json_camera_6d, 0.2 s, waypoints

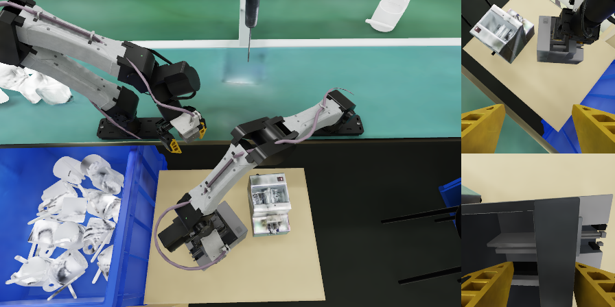R -65 256 817, 14 50 85, -82 54 -18, 56. L -117 -33 726, 34 77 54, -75 57 -33, 67. Camera 691, 0 -46 -89
{"right": {"position": [-0.065, 0.256, 0.817], "rotation": [0.553, 0.676, -0.488, -0.822, 0.539, -0.184], "gripper": 0.056}, "left": {"position": [-0.117, -0.033, 0.726], "rotation": [0.564, 0.295, -0.771, -0.751, 0.572, -0.330], "gripper": 0.067}}

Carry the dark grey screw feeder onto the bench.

{"right": {"position": [-0.075, 0.240, 0.760], "rotation": [0.432, 0.746, -0.506, -0.899, 0.405, -0.170], "gripper": 0.056}, "left": {"position": [-0.112, -0.017, 0.735], "rotation": [0.573, 0.303, -0.762, -0.752, 0.565, -0.341], "gripper": 0.067}}
